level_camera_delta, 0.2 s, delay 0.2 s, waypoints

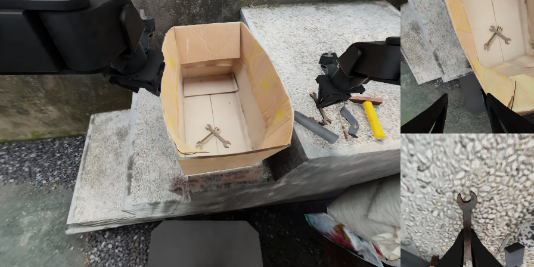R 368 425 350, 0 100 1, 100 0 7, 8. L -121 298 290, 3 98 19, 98 1 -21, 49. Base. Camera 437, 0 86 50, 100 0 0

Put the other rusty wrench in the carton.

R503453495495501499492 L500500500500500501501 B500500501
